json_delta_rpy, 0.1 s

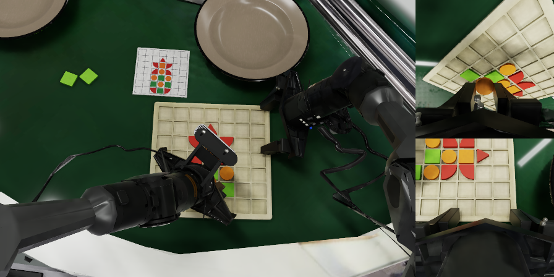R 366 -112 21, -5 50 -86, 99 11 0, 76. L 237 -14 50, 41 -34 -85, 60 80 -3, 23. Camera -7 -1 865, 37 0 -93, 12 -99 5

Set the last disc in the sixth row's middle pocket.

{"left": {"position": {"x": 0.4, "y": -0.3, "z": -2.6}, "rotation": {"roll": 0.8, "pitch": 0.1, "yaw": -0.1}, "grip": 0.14}}
